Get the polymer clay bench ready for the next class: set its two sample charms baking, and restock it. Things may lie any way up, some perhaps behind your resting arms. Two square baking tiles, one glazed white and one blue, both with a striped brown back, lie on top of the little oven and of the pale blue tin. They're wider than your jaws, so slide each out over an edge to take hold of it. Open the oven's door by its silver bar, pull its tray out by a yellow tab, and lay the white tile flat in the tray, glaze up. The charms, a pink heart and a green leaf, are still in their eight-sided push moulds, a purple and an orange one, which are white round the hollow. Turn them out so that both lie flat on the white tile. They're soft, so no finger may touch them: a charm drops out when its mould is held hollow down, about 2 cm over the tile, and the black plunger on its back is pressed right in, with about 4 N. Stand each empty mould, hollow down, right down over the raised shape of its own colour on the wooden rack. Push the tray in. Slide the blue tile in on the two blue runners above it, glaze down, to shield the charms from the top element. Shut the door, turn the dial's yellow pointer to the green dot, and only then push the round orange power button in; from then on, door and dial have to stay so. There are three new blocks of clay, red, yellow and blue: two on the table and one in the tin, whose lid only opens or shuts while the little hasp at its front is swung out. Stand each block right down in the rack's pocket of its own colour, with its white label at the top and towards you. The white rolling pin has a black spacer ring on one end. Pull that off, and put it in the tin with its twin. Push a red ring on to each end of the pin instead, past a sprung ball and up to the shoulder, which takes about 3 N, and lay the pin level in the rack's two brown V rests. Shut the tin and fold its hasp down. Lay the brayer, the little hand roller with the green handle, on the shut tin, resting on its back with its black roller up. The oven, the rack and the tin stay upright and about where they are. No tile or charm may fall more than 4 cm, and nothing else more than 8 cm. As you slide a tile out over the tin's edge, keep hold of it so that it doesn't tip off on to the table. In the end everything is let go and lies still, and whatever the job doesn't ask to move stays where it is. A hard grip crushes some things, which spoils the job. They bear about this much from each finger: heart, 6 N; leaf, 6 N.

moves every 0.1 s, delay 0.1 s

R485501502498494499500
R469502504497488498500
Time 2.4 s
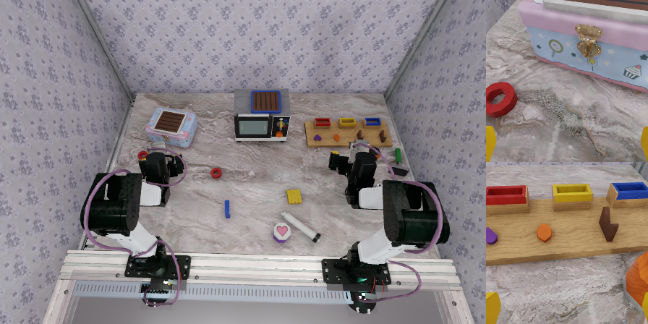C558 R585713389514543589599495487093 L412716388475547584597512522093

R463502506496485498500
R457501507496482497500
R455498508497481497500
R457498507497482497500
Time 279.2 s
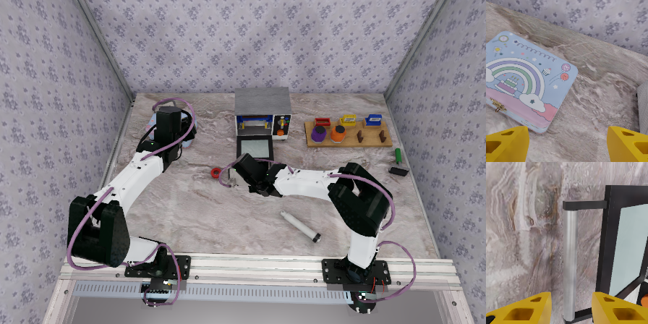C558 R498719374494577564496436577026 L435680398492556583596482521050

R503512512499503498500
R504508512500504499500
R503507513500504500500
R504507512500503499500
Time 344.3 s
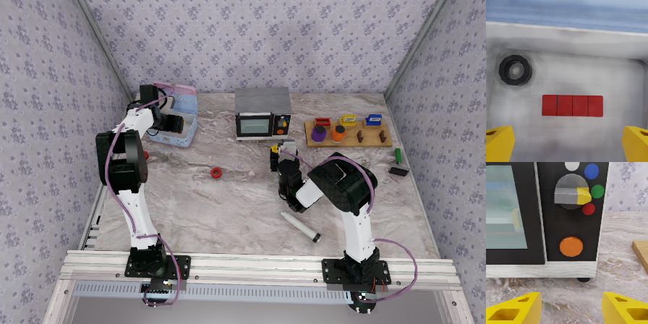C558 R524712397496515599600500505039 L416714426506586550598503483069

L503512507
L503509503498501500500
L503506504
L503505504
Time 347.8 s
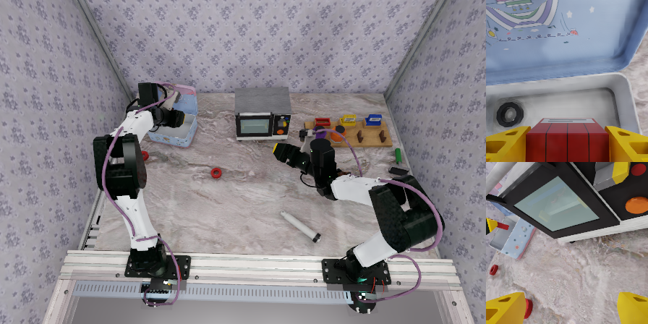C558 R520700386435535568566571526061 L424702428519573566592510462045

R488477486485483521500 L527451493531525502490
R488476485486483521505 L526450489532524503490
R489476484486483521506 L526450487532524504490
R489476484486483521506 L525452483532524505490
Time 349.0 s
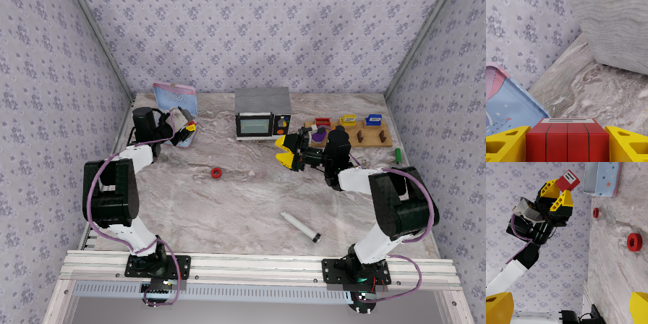C558 R513685375403504524504600501077 L442687409556532577558551436045

R498489493496491509500 L533468467531523509490
R500493495499495504500 L536470468530524509490
R501499498499497502500 L537472469529524509490
R501503500 L539474470528524509490
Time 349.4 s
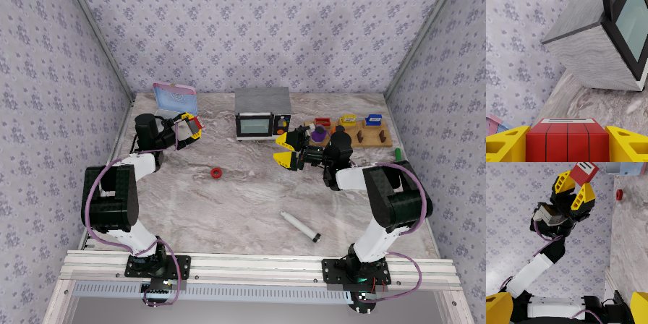C558 R513681373402497518496600499077 L453684401570521568539569439045

R501504501 L540477471527524509490
R501505501 L540479471527524508490
R500504501 L539483471526524507490
R500502501 L538486470525523506490
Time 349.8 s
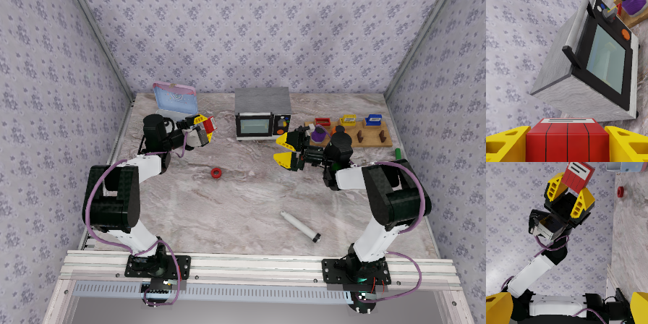C558 R513682373401496517496600498077 L464680396581514557523582447045

L537491469524523506490
L536495469523523505490
L534498468523523505490
L532498467523523504490
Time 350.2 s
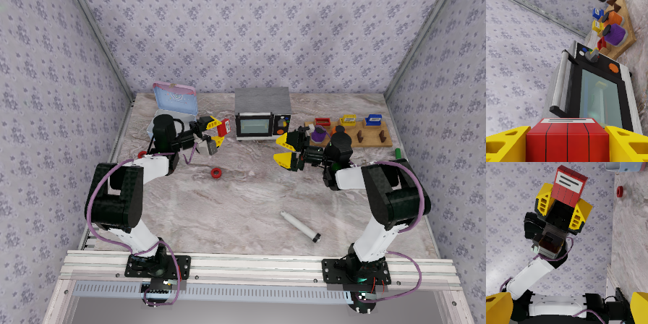C558 R513682373401496517496600498077 L475679389591509541509592461045

L531497466524522503490
L530497466524522502490
L528497466524522501490
L518497473519517500490
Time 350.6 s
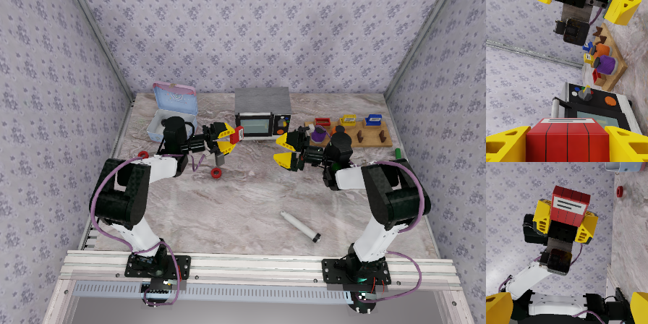C558 R513682373401496517496600498077 L485679381597505523500598478045

L515496474518515500490
L513495476517514499490
L514496476516514499490
L510497479513512499490
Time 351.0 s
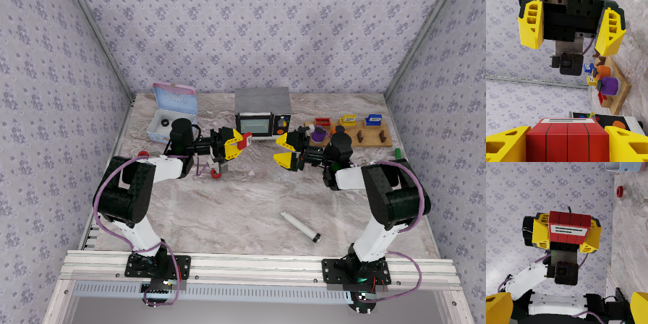C558 R513682373401496517496600498077 L491680374599503511498600492045

L508498482510510499490
L507497484509508499490
L507498485507507499490
L507499486506507499490
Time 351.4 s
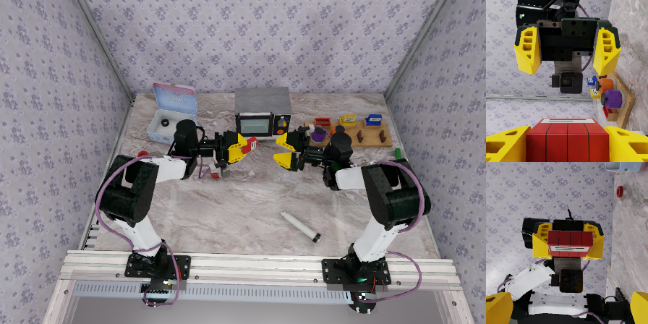C558 R513682373401496517496600498077 L493680372600502506498600497045

L506499487506507499490
L506500487505507499490
L505498488505506499490
L502497490505505499490
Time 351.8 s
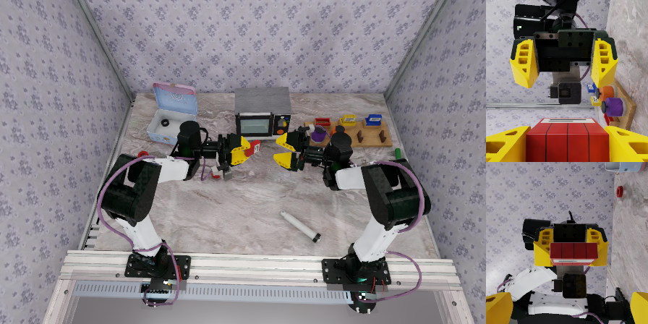C558 R513682373401496517496600498077 L495681370600503502497600499045

L500496492504504498490
L499496493504504498490
L499496493503504499490
L499496493502503499490
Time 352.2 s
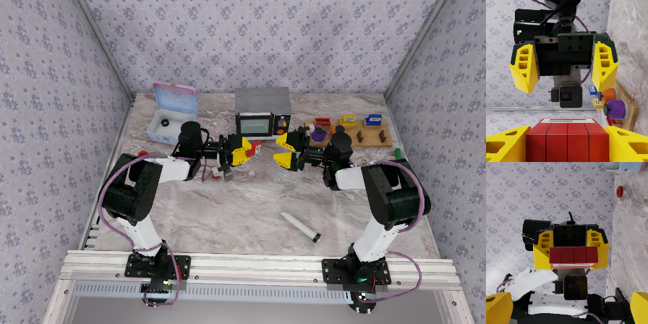C558 R513682373401496517496600498077 L495681369600502500498600501045

L499497494502503499490
L499497495
L499498496
L499499498
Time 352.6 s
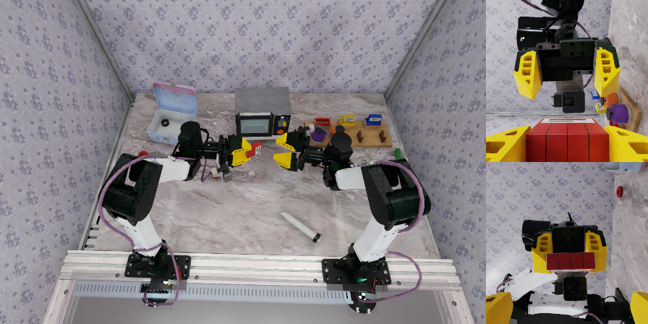C558 R513682373401496517496600498077 L495680368600501498499600503045

hold
hold
hold
R487501501500497500500
R477501501500494500500
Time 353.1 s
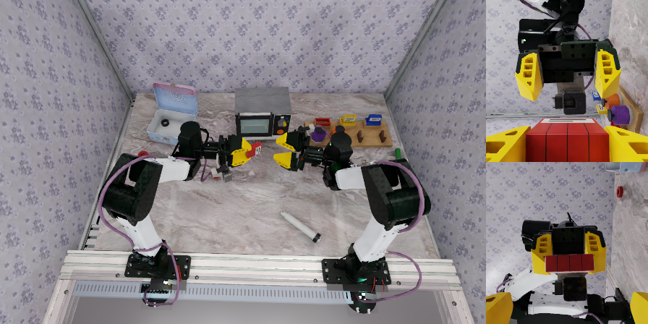C558 R513682374401496517496600498077 L495680368600501498499600503045

R477501501500494500500
R476501496500493500500
R479500495500493500500
R480500496501494500500
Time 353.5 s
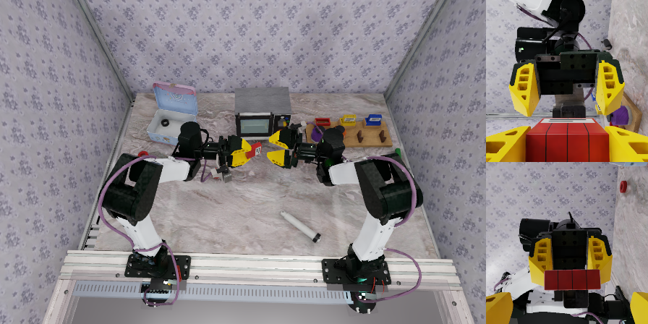C558 R505682375401496510496600499077 L495680368600501498499600503045

R482500496500494500500
R487501495500496500500
R489501496499497500500
R489501495500497500500
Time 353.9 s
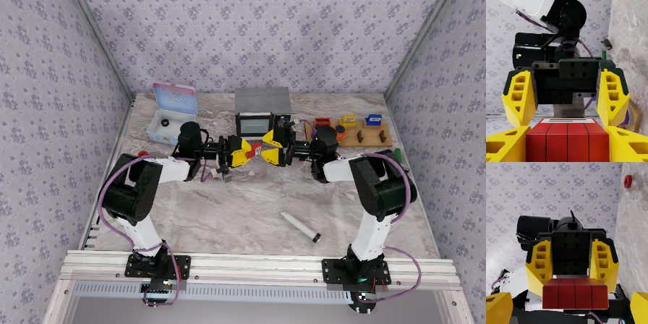C558 R502682375400495507495600500077 L495680368600501498499600503045

R487500496500496500500
R486500495500496500500
R487500496500496500500
R491501495500497500500
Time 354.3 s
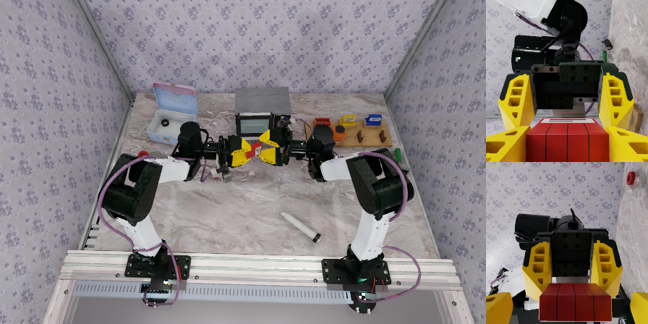C558 R499681375400495504495600501077 L495680367600501498499600503045

R494502496
R495502496
R495502496
R496502496
R496501495
R496501496
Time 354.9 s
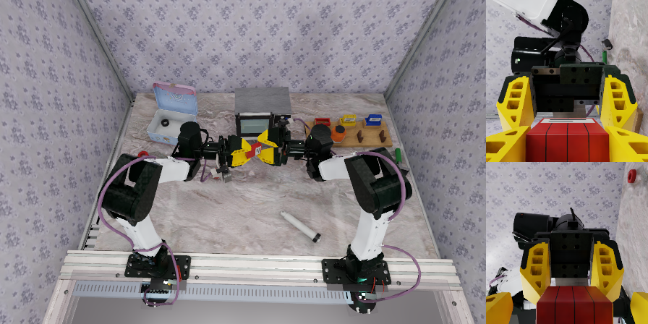C558 R498681375400495503495600501077 L495680367600501498499600503045

R497501497
hold
hold
R500500500499500500478
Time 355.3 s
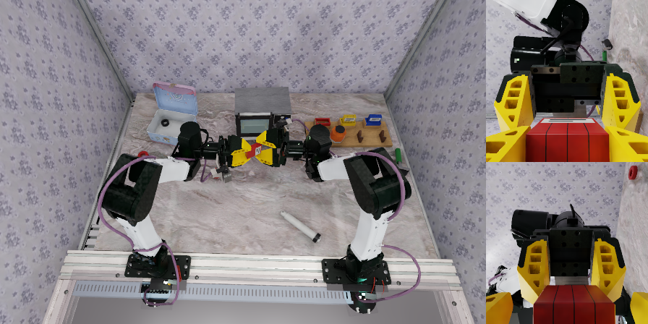C558 R498681374400495502495600501077 L495680367600501498499600503045

R500500500499500500478
R501500500499500500467
R501500500499500500478
R501500500500500500489
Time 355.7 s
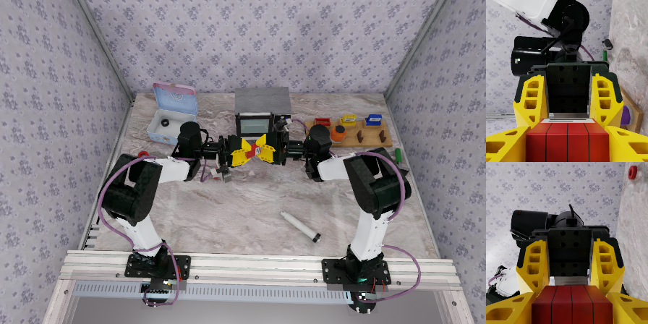C558 R498682374400495502495600501046 L495680367600501498499600504045

R501500500500500500489
R501500500500500500489
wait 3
L500500500500500500514
L500501500500500500505
L500500500500500500518
